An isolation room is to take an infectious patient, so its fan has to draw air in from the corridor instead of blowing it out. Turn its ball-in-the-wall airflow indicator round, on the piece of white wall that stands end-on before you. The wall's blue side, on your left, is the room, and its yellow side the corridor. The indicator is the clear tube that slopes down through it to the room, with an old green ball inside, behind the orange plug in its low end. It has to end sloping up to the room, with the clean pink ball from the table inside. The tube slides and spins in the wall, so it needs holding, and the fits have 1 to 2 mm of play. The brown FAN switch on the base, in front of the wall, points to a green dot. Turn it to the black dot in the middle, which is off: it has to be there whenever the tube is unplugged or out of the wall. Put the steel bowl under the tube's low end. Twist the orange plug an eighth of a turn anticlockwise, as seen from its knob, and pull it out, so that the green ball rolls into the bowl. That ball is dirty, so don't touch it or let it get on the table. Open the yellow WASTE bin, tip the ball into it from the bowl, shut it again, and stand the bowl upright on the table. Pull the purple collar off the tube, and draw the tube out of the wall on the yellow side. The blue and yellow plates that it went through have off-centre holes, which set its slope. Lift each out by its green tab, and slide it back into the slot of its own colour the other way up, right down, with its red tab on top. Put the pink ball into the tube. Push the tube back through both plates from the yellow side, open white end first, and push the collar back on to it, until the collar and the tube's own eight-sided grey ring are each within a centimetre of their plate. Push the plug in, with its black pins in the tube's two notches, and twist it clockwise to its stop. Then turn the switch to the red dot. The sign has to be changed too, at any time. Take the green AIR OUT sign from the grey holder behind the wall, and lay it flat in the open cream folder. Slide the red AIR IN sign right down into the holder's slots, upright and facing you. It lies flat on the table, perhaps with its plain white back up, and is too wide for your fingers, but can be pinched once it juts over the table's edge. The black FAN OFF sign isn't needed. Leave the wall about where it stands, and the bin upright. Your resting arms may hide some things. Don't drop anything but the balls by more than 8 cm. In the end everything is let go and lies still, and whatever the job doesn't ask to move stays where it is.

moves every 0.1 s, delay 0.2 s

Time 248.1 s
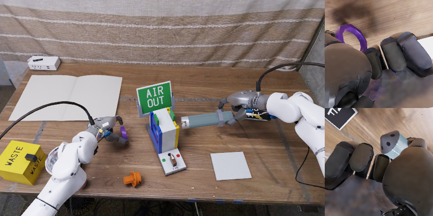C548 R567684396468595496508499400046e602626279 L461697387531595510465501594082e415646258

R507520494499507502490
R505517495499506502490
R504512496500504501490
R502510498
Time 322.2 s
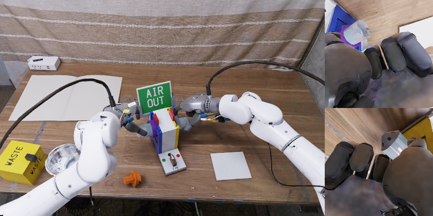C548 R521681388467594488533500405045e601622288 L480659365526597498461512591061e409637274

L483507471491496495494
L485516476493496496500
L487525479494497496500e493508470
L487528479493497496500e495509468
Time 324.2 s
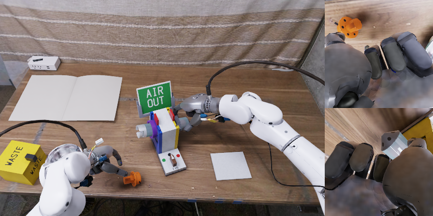C548 R521681388467594488533500405045e601622288 L468686342542588479456540581050e403642245

hold
hold
hold
hold
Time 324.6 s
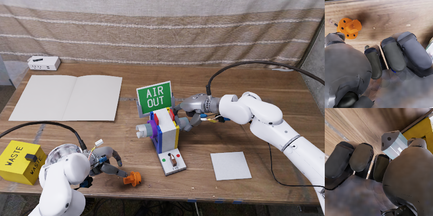C548 R521681388467594488533500405045e601622288 L468687342542588479456540581050e404643244

L502510498
L506517496
L509519493501501500500
L508515493
L507513494
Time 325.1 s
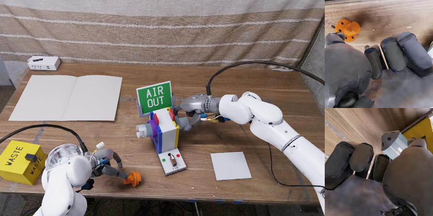C548 R521681388467594488533500405045e601622288 L469691341542589481456538581050e405643242

L506511496
L506509496
L506508496
L506508497
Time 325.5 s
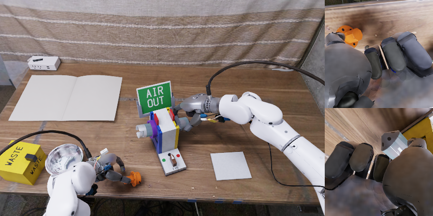C548 R521681388467594488533500405045e601622288 L470695340542589480456538581050e407644240

L506508497
L505507497
L504504497500500500460
L503502498500500500460
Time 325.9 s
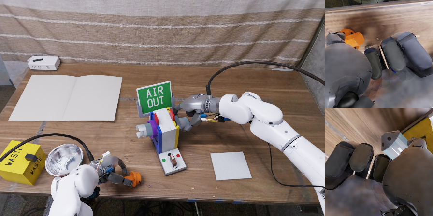C548 R521681388467594488533500405045e601622288 L472698339542589480456539581038e408645239

L503501499500501499476
L502501499500501499483
L501500499500500500483
L500500500500500500483
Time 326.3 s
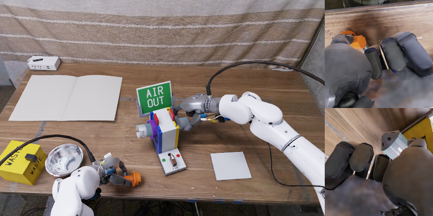C548 R521681388467594488533500405045e601622288 L472698339542589480457539581020e408645238

hold
hold
hold
hold
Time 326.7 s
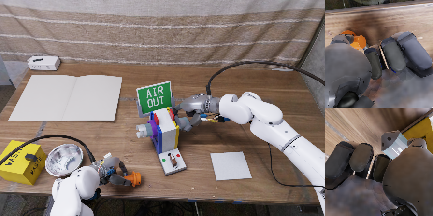C548 R521681388467594488533500405045e601622288 L472698339542589480457539582020e408645239

L499484503499500500490
L499468506498500499490
L496459523496500497490
L493461536493499494490
L487462546492498494490
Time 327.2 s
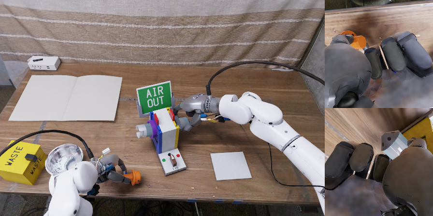C548 R521681388467594488533500405045e601622288 L472689341545585472459547578020e407643249

L485462549492498494490
L486464549492498493490
L486465550492497492490e490470555
L489475538494496494490e488473539
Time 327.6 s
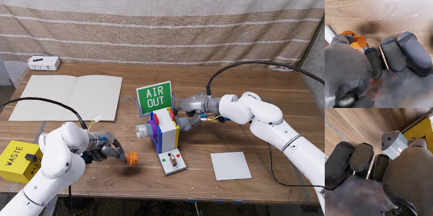C548 R521681388467594488533500405045e601622288 L469679354553576462463561570020e405639264

L488486526498495498490
L496495512499497497490
L498497508498498497490e494491507
L497496510499497497490e491488508
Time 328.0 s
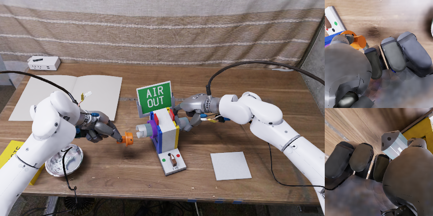C548 R521681388467594488533500405045e601622288 L466673364561568460465569564020e403632276

L494496511499497499490
L496497508499498498490
L498498505
L499498503e497496502
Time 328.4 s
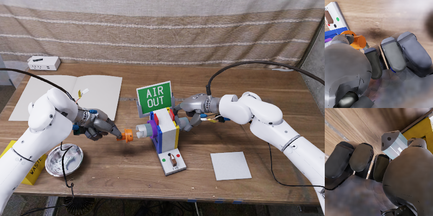C548 R521681388467594488533500405045e601622288 L465672367564566460465571562020e402630278

L500498501e497496502
L498498501
hold
hold
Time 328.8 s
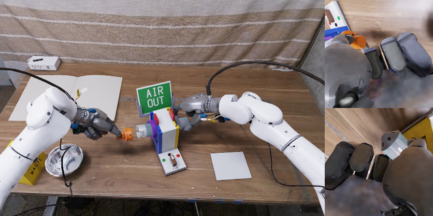C548 R521681388467594488533500405045e601622288 L465672367565565460466571561020e401629278

hold
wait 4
L505500501500497504490
L509500502501495508490
L514499502502496509490
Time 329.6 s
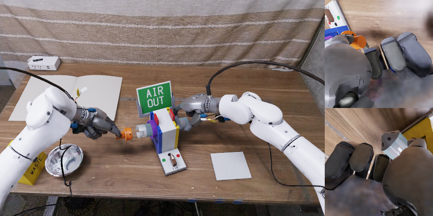C548 R521681388467594488533500405045e601622288 L465672368563568463460569560020e402628280

L516499501502496509490
L515500501501498505490
L514501501e504493512
L510502502e502495508
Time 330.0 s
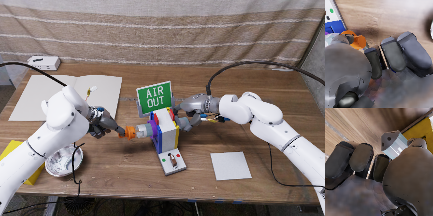C548 R521681388467594488533500405045e601622288 L469672369558575468451564560020e403626285

L506501503
L507501503
L508501503
L506501502
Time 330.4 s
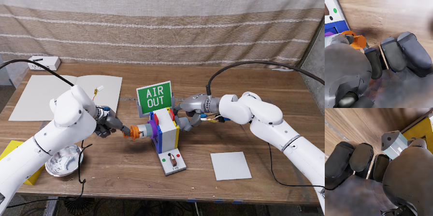C548 R521681388467594488533500405045e601622288 L472672370558575467452564560020e405625288

L503501501
L502500500
hold
hold
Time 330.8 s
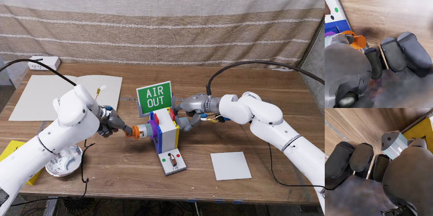C548 R522681388467594488533500405045e601621288 L473672371558575467451564559020e406625289

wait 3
L504501501
L507501502
L507500503
L504500501506501503490
L501500500513502505490
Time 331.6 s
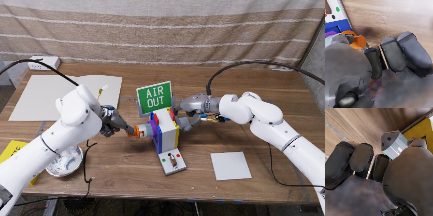C548 R522681388467594488533500405045e601621288 L475673371558575468451564560020e407627288

L502500499517503506490
L501500499518504506490
L501500499517504506490
L501500498517503506490
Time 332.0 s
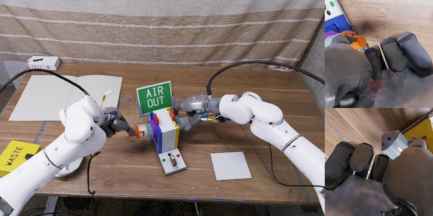C548 R522681388467594488532500405045e601621288 L475673371550585484449544574020e408633280

L500500498517503506490e505522465
L500501498517504506490e507523461
L500502498516503505490
L500501498516503505490
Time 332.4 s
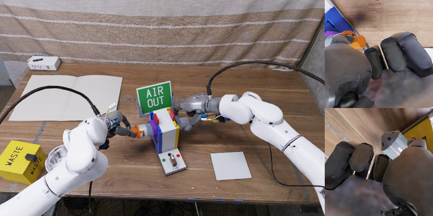C548 R522681388467594488532500405045e601621288 L475673371542591500450523583020e408639270

L500501498517503506490
L500501498517503506490
L500501498517503506490e500507468
L500501498516503506490e500505470
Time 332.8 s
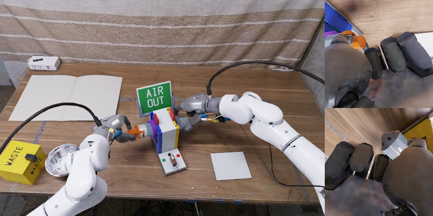C548 R522681388467594488532500405045e601621288 L475673371535591521452499588020e409643257

L500502498509502503490
L500502498503501501490
hold
hold
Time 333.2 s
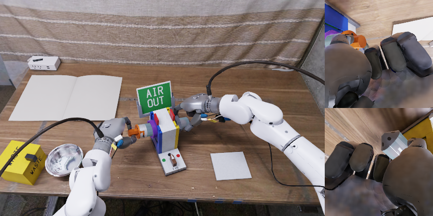C548 R522681388467594489533500405045e601621288 L475672371532589533455484588020e409645249

hold
hold
R499500500500500500531 L500501500500500501530
R499500500500500500531 L500500500500500501530
R499500500500500500525 L500500500500500500522
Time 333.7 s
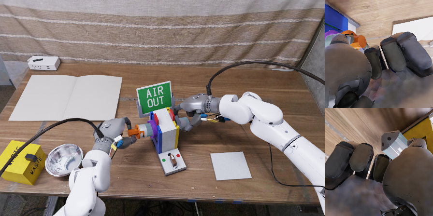C548 R521681388466594488533500405056e601622288 L475673371531589533455483588031e409645249

R502501501500501500505 L499500500500500500505
R503501501
R503501500 L498500501
R502500500
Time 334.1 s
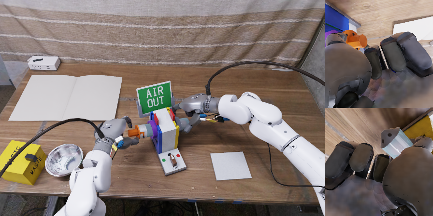C548 R521681388466593488532500405070e601622288 L476673371531589533455483588044e408645249

R509481503 L494486496
R516462505 L490473490
R513453507505493497486 L496460505496503498495
R507454506510487495486 L506456521491507496495
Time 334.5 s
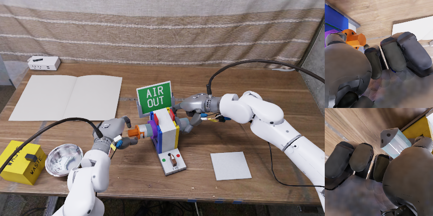C548 R524673388467593488534500406068e602619289 L474667369532590530456486589044e406642254

R502458503511484495479 L508445536492509496493
R503460502511484495487 L507440540493509496495
R502469500510486496487 L505450537493506497493
R501479497508488496493 L505457535493504497500
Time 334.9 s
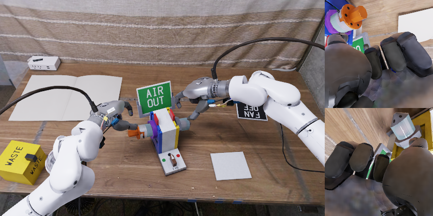C548 R524659388473596493552508415043e605613291 L478653377539591513466501594037e404637266

R501486494507490496500 L508465530493504497500
R499490491507489496500 L509474533491502499500
R498493487507488497500 L510482537489500500500
R498494487507489497500 L512487535490499501500
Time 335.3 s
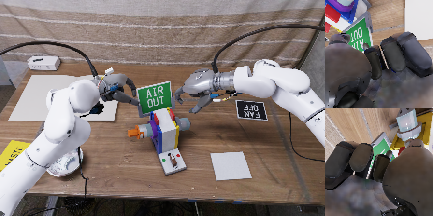C548 R524653386479598500565514425036e606609293 L480641388543591500471514595032e408628285

R498497485507490496500 L513496534490497502500
R496498483508489496500 L514504535488496503500
R496500483506489497500 L513507530489496503500e525466535
R496501481507487497500 L514514521492497502500e520476524
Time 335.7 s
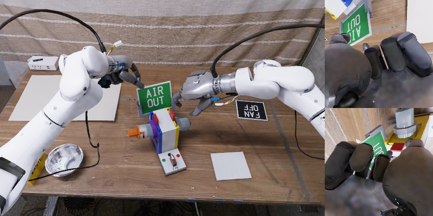C548 R522651379483598508578518440036e608607292 L485641403541590485467530589032e417617302

R496500478509485496500 L515524515494497503500
R494499474509484495500 L517531503496499502500
R494500474509484495500 L516531495
R494500475510484495500 L509520494499500500470
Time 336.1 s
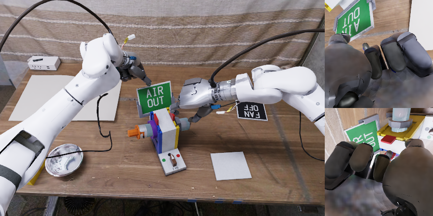C548 R520652371486598515588519457036e610607290 L490648408540590480463535586032e424613309

R494500474510484495500 L504511496499500500470
R494500473510483495500 L501503499500500500494
R494500474509483496500 L501502500
R494504476509484496500 L501501500
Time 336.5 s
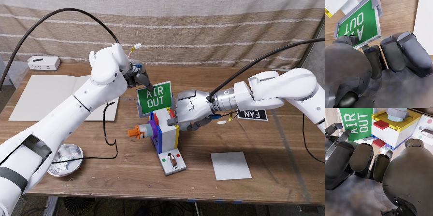C548 R518652362488596527597517481036e611606288 L492653407540590480463536586003e426615308

R494509477510484495500
R495522480509484495500e505499494
R496532484508484496500e504500494
R499525489505490497500
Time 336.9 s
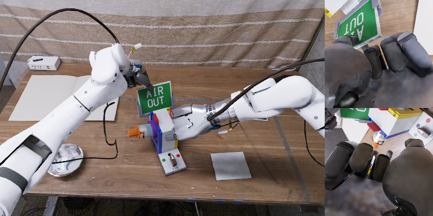C548 R515655354486592538599512506036e612607286 L492653407540590480463536586003e426615308

R498526492503492498500
R499532497505491497500
R499540495504491497500
R496526493501494499500
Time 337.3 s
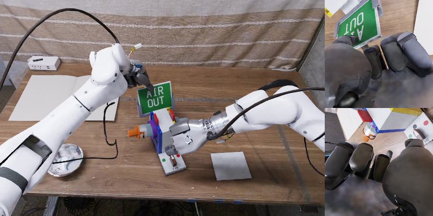C548 R516668353485588544597505522036e613608285 L492653407540590480463536586003e426615308

R497527495501494499500
R497532500504492499500
R497538498504492498500
R496525495501495499500
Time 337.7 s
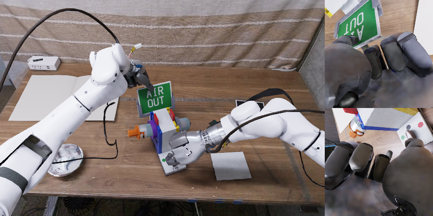C548 R516680353483586548595501532036e611611284 L492653407540590480463536586003e426615308

R495520499
R496520506501498500500
R496521506
R495515503
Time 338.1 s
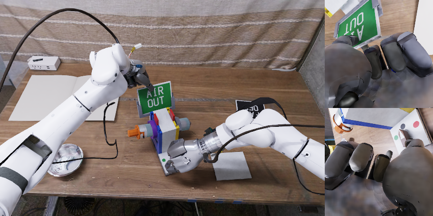C548 R515688354482586548594500535036e610614285 L492653407540590480463536586003e426615308

R496511504
R496510504
R497509504
R496507504
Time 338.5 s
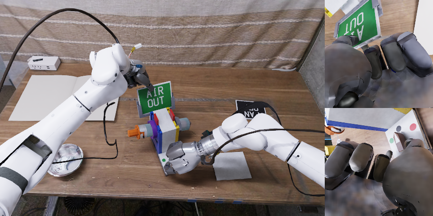C548 R514693355482586548593500536036e607616286 L492653407540590480463536586003e426615308

R497507504
R497506504
R497506504e497498506
R497504503e499497505
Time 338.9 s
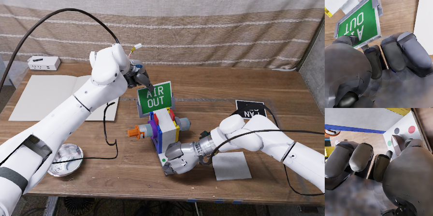C548 R513696357482586548593500536036e606617287 L492653407540590480463536586003e426615308

R499502502501499500465
R500500501501499500465
R499500500500500500491
R499500500500500500491
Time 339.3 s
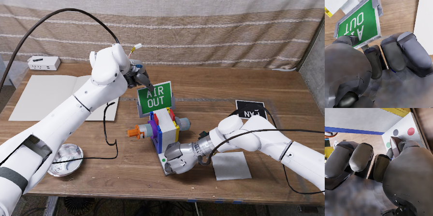C548 R513697357481586548593500536012e605617288 L492653407540590480463536586003e426615308

R499500500500500500491
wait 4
R499500500500503500491 L500498501
R499500500500507500491 L499495502
R499501499500508500491 L499493504
R499501499500508500491 L499491505
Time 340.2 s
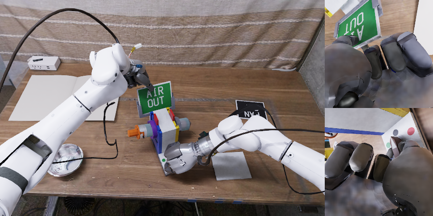C548 R513697357484586548595500532012e605617287 L492653407540589480463536586003e426614308

R499501499500506500491 L499490505
R499501499499511500491 L500491504
R499502499499516501491 L500493504
R499502499499518500491 L500494503
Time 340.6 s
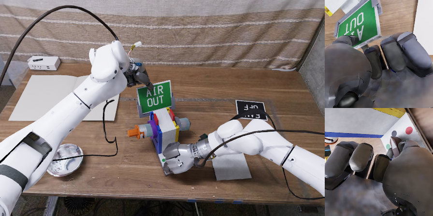C548 R513697357492587549599500517012e606619284 L492651407540589479463537585003e426613309

R499502499498518500491 L500495503
R498502499497518500491 L500495503
R498502499497518501491 L500495503
R498501499497518501491 L499495502e497494502
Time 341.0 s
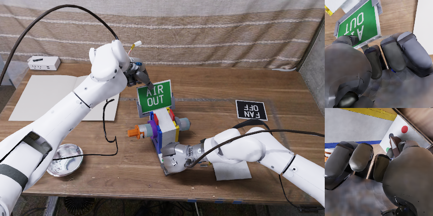C548 R513697357503588547600499494012e606623280 L492651408540589479463537585003e426613309

R498501499496518502491 L499496502e497495502
R498501499495518502491 L499498502
R498502499495518503491
R498501499495517503491
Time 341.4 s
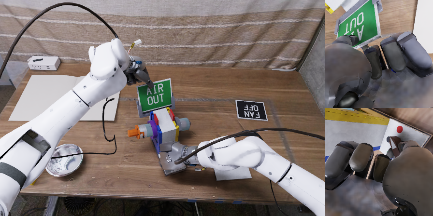C548 R513697357514591540595499469012e603628276 L492650408540589480463536586003e426612310

R498501499494518504491
R498501500494518504491
R497501499494517504491
R497501499496510503525
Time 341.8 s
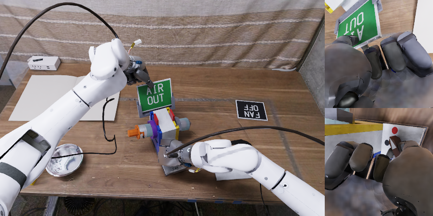C548 R513697357519594529584500446012e600632273 L492650408540589480463536586003e426612310

R498501500499504502525
R498501500500501501517
hold
hold
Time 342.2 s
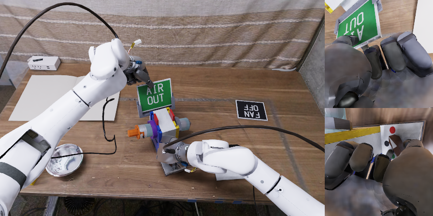C548 R512697357519595524579500439031e598635272 L492650408540589480463536586003e426612310

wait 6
R498485497 L498486505
R497470493 L496473511
R508474493498506505500 L490466517502500501500
R523488495495512508500 L485467520504499502500
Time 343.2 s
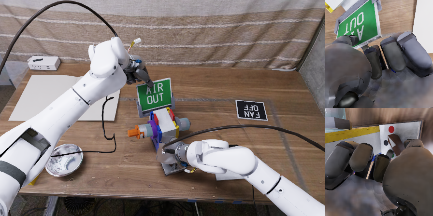C548 R511693355519595523579499439031e599634270 L491646409540589479463537585003e425610311

R530501495494513506500 L475487518508499503500
R525504494494511504500 L467504515511498504500
R521503493495510505500 L465519509510498504500
R515501496497506503500 L481518501505500502500
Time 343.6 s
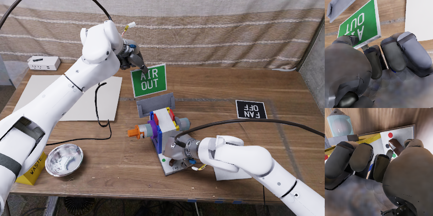C548 R520689353511599513567502426031e604632265 L480640418535593492460523589003e422608311

R515502495497506503500 L481516502506500502500
R516501495496508505500 L475515506509500503500
R520501495495510505500 L468520507509499504500e480515481
R515501496496507503500 L479517503505500503500e486509487
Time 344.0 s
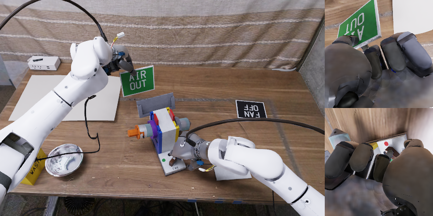C548 R525690352507599508561502421031e606631261 L472645420532595501459512590003e416613306

R515501496496507503505 L480516503506500503500
R517501495496508504505 L477517505509500503500
R521501495495510505500 L468522505509499504500
R514502496497506503500 L478517502505499503500
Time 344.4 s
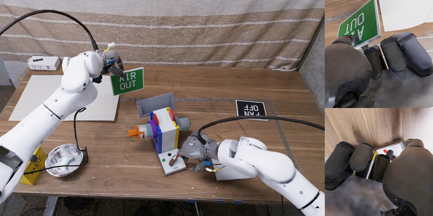C548 R531690351501600501551500414035e609630257 L462650423527595513458499591003e411617300

R515502499497506503500 L479516503506500502500
R517502500496508504500 L475516507509500503500
R521501502495510505500 L466523507509498504500
R515502500496507503500 L477519503505499503500
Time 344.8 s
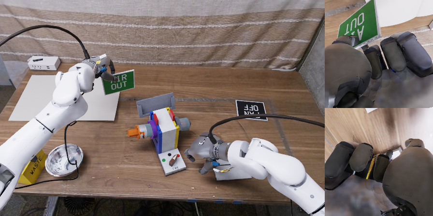C548 R537690350494600495541498409035e611628252 L451656427521594527457484589003e407622293

R516502504497507503500 L478518503505500503500
R516502506496508505500 L474516507509500503500
R521502509495510505500 L466522507510498504500
R515502507497507503500 L476520503505498502500
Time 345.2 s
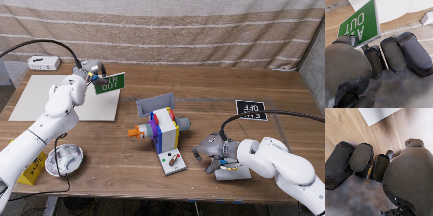C548 R543690351487599490532495405035e612627251 L441661430516591539458471586003e405624289

R514502509497507503500 L478519503505499502500
R514502511496509505500 L474516507508500503500
R519501516495510506500 L467522508509499504500
R513500512497507504500 L476518504505499503500
